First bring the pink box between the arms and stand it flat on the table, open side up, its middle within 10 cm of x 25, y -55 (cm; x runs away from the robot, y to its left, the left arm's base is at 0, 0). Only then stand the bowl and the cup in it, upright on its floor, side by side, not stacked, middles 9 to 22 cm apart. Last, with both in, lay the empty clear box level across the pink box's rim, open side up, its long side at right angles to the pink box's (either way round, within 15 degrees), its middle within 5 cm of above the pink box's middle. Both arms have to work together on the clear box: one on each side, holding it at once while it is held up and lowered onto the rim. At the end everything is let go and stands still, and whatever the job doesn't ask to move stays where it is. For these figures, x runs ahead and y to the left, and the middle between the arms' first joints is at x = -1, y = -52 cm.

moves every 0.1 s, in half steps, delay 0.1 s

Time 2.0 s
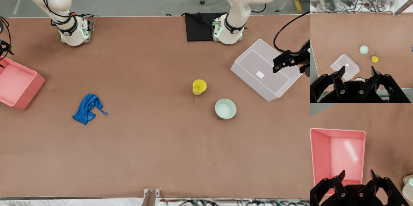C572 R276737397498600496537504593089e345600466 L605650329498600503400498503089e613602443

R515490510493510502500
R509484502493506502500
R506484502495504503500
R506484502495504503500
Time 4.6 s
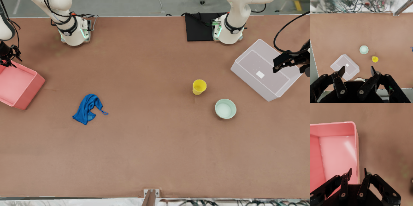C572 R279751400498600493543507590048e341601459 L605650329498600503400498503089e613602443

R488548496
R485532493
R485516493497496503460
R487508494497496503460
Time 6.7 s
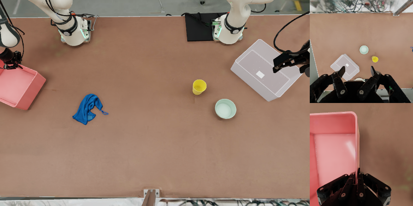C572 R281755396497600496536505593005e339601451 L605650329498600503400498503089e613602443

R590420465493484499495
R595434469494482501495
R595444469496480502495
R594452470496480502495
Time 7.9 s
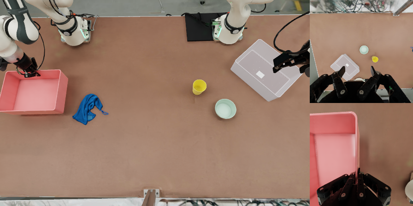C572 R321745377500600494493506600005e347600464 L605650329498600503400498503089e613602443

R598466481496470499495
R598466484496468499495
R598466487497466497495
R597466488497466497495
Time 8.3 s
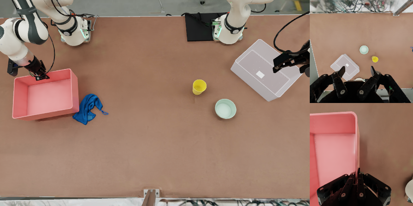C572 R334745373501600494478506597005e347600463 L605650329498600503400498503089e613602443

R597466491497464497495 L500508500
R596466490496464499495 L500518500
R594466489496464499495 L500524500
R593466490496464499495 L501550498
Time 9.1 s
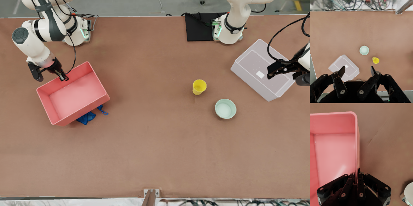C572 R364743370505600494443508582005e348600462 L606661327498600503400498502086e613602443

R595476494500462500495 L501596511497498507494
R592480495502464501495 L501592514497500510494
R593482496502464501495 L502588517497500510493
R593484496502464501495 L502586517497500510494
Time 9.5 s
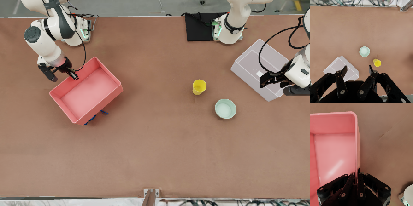C572 R378742370506600494428508569005e349600460 L606677326496600504400496501078e613602443

R592484498502464501495 L501586514497500510494
R592484500502466501495 L500586513496500512493
R594484504502466501495 L500588510494500511494
R593484506502466501495 L501590508494500511494
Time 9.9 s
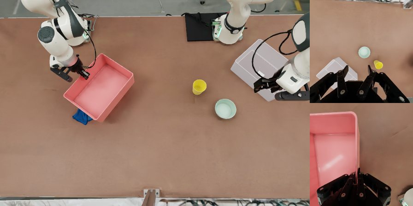C572 R394742371507600495415508553005e353600456 L606692327493600503400493500065e613602443

R593484509502466501495 L502592507497500510494
R594484512502468501495 L502594504497500510494
R592482513502468501495 L501594498497500510494
R593482516503470500495 L501596496497498510494
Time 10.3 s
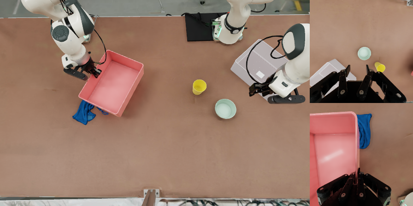C572 R407742373507600496408508539005e356600453 L607705328490599502401490500059e614602442

R593482519503470500495 L501596496497498510494
R590484519502472501495 L503594497498500509494
R592484520502472501495 L503594497498500509494
R593486522502472501495 L503594497498500509494
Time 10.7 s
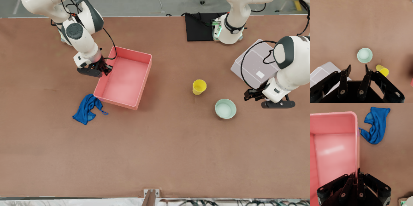C572 R421742377508600498403508523005e360601451 L607720328487599502401487499053e614604437

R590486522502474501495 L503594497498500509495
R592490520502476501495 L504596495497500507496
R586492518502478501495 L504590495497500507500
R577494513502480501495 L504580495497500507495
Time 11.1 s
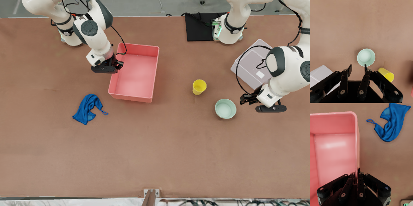C572 R435743382508600499401508510005e365602448 L607734328484599501401484498046e614606430

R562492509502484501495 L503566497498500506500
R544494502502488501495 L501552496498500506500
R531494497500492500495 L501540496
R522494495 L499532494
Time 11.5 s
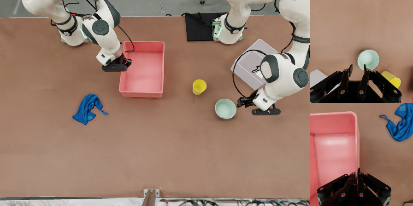C572 R445745385508600501400508501005e371603444 L607746328482598502402482498043e614609423

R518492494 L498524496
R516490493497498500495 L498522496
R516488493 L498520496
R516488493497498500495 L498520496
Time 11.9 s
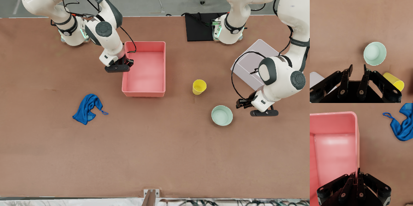C572 R447747386508600501400508500005e372604443 L608749328482598502402482497043e614610421

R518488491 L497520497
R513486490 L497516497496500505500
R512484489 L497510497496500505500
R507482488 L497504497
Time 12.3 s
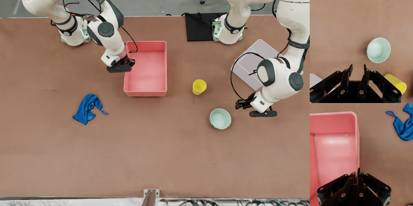C572 R448748387508600502400508498005e374605442 L608752328482598501402482497043e614611419

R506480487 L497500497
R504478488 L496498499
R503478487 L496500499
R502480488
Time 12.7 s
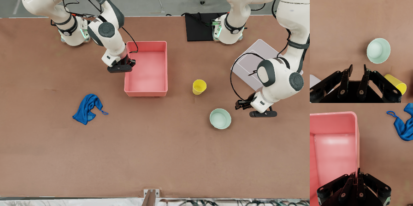C572 R449748387508600502400508498005e374605441 L607752327481598501402481498043e614612419

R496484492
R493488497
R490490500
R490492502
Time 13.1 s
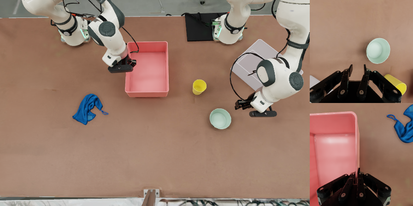C572 R450747385508600500400508498005e374605441 L607752327480598500402480498043e614612419

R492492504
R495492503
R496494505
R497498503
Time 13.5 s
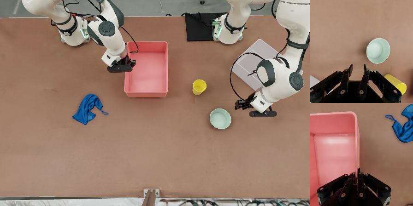C572 R449745385508600500400508499005e373604442 L607752327480598500402480498043e614612419

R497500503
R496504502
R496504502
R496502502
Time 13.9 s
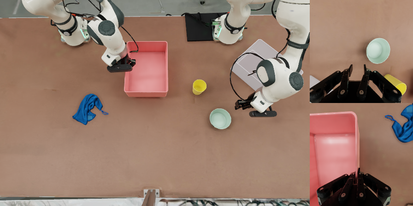C572 R449745385507600500400507499005e373604442 L607752327480598500402480498043e614612419

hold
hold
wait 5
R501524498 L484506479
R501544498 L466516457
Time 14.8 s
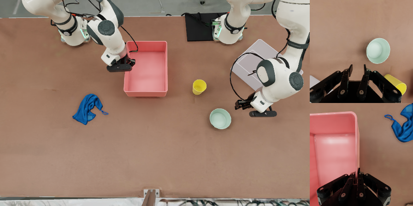C572 R449745385507600500400507499005e373604442 L607752327480598500402480498043e614612419

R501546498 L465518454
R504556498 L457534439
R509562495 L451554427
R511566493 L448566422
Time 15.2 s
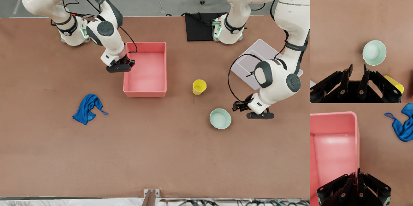C572 R448749386508600499400508499005e374605441 L603752324479598499402479500043e613613417

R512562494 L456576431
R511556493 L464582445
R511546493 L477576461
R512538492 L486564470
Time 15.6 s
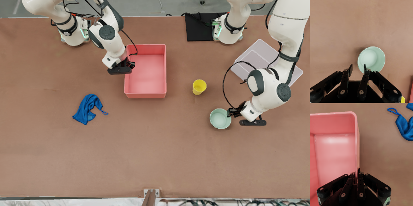C572 R448755386508600500400508498005e377606438 L597760318479598499402479500043e612618409

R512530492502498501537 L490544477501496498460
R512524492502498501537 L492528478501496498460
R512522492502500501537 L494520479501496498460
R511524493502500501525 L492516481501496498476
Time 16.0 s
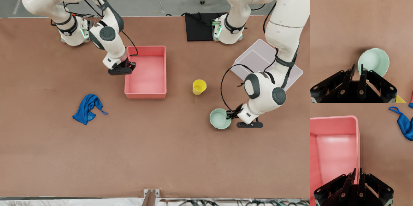C572 R448756386508600499400508498024e378607437 L596764317480598500402480500016e611621406

R507524495503500503512 L492516481501496498493
R505526497 L496522489
R505524497 L498522490
R505518497 L498522490
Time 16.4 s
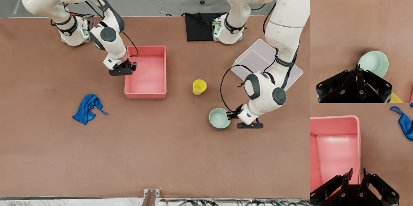C572 R449758386508600500400508498042e379608435 L595764315479598499402479499004e611621405

R503508497 L498520493
L498520493
R498494499 L497518495
R496492502 L497518495
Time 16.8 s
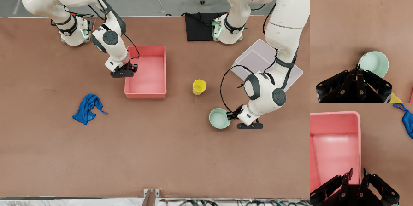C572 R450760385507600501400507498042e381609434 L595764315479598499402479498004e611622405

R494458501 L495490496
R492424501 L494462498
R480384496 L484422507503502497497
R465354492500502500500 L476388520503506497497
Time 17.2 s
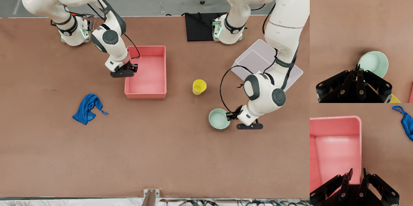C572 R450755383507600500400507498042e378608436 L594763314479598499402479498004e610621407

R449352490501504498500 L468374536503510497497
R436366490501506498500 L464372548501512496497
R425396488503506497500 L460392563501514496497
R418422487503506497500 L454414576501516496497
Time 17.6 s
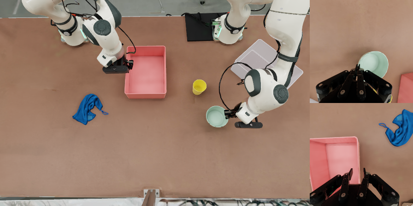C572 R445738379506600498400507502042e369603444 L587749314478598500402478501004e609616412

R418440487505506497500 L452432582502516494497
R415452485505508497500 L446446585502518494497
R415458485505508497500 L443452586502520494497
R415464485505510494500 L443456583499522494497
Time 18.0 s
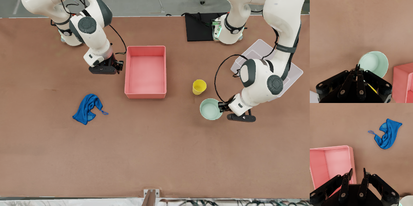C572 R433729372506600498401506508042e362601450 L576741322478598502403478509004e607611420

R415468485505510494500 L443462583499524494497
R413470483505510494500 L445466584499524494497
R415472485505508494500 L445468584499524494497
R416472483502508494500 L446472582499526494497
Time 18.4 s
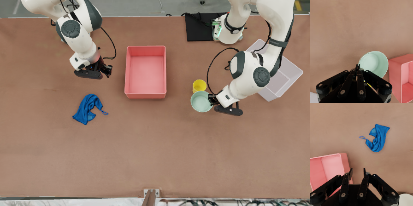C572 R420726365505600498402506517042e358600452 L564739330478597504404477519004e605609424

R419474483502506494500 L446474582498528493497
R419474483502506494500 L447474581498528493497
R431476490504504495500 L447476578498530493497
R444478496 L447476578498530493497
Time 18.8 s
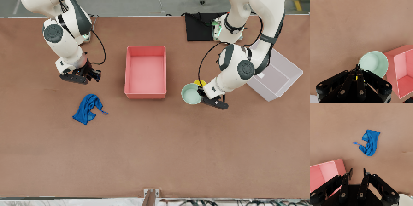C572 R408724358506600497403507524042e356600454 L552738339479597507407478529003e602608428

R456480500504498495500 L450476575497530495497
R475482508501496496500 L450478575497532495497
R487482513501494496500 L451478576497532495497
R496484517501494496500 L454478573497532495497
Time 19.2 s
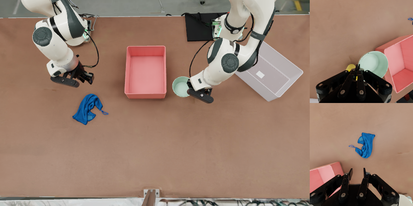C572 R401723356506600497404507527042e354600454 L538737349480597510412478542003e600607431

R500484518503492497500 L454478573497532495497
R500486518503492497500 L453476570497534495497
R500486518503492497500 L455476569497534495497
R502486517501494496500 L451476566497534495497
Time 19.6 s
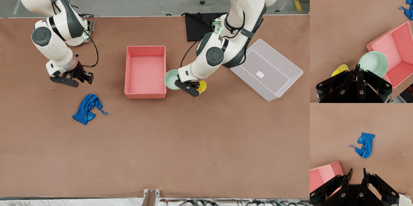C572 R401723356506600498404507526042e354600454 L528737358481597512418477552003e597607432

R501490514 L450476565497532495497
R503496513 L448476561497532495497
R502502510 L446476557495532496497
R502504504 L442476553495530496497
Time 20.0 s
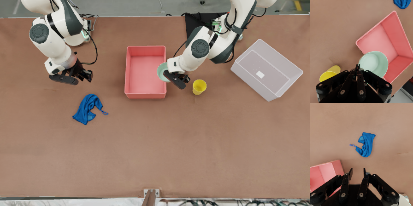C572 R401720358508600498403508523042e353600457 L516736369483597515426478564003e595607434

R502504501 L441480550497530495497
R503502497 L440482549497530495497
R501502496 L435486548498528496497
R501502496 L432492545498526496497
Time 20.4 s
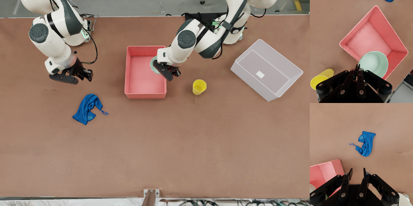C572 R401721359508600499403508524042e353600457 L505733378485598516435478573003e592607435

R501502496 L431494544498524496497
R501502496 L436496541499522494497
R501502496 L441496535499518494497
R501502496 L453496526499514494497
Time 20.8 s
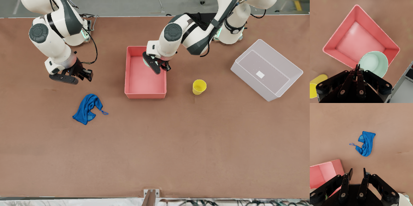C572 R401721359508600499403508524042e353600457 L494733386486598517443478579003e589609434

R501502496 L471496513497510495497
R501502496 L479494506497508495497
R501502496 L483492505497508495497
L485492506497506495497
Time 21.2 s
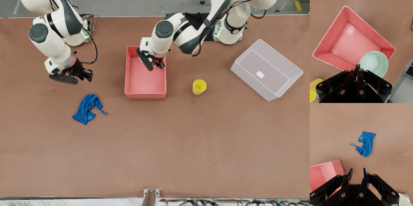C572 R401721358508600498403509524042e353600457 L489734389487598518446478581003e586610433

L485492506497506495497
L487492507497506495497
L488494506498506496497
L489494504498506496497
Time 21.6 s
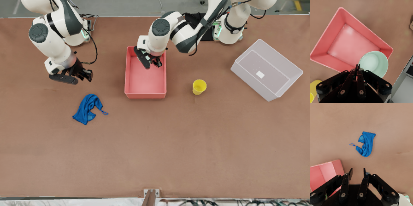C572 R401721358508600498403509524042e353600457 L486733391487598518447478582003e585610433

L489494504498506493497
L493494499498504493497
L497492497497504495497
L501492493497504495497
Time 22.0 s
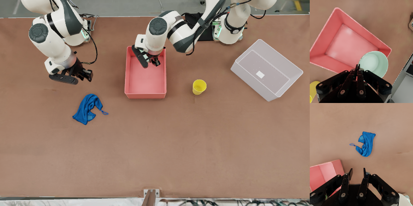C572 R401721358508600498403509524042e353600457 L484733393488598518448478583003e584611432

L505494491497504495497
L506494492497502495497
L506494492
L503494493
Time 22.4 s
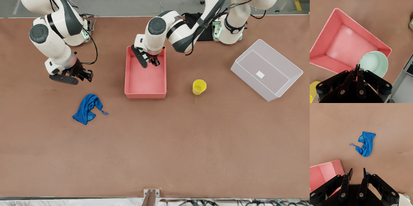C572 R401721358508600498403508524042e353600457 L484733392489598518449479583003e584611432

L501494496
hold
hold
hold
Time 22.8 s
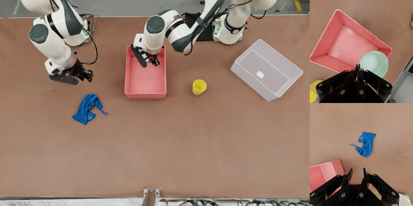C572 R401721358508600498403509524042e353600457 L484732392490598517449481584003e584611432

hold
hold
hold
hold
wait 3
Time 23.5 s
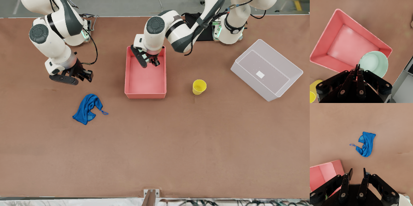C572 R401721358508600498403509524042e353600457 L484732392490598517449480584003e583612431

L495516503
L489532507500502500497
L485558509
L479582506
L481598505
L483606505
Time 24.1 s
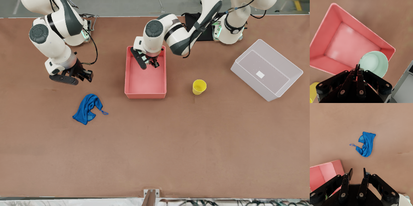C572 R401721358508600498403509524042e353600457 L484739393491598518449480584003e581614429

L489608504
L492604501
L497592497
L498578496
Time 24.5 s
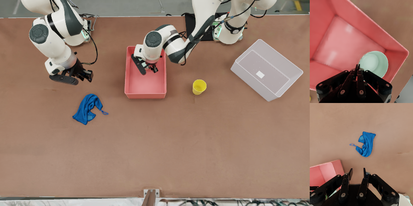C572 R401721358508600498403509524042e353600457 L482755394491598519450479584003e577620422

L497558495
L497542495
L495528493
L495522493
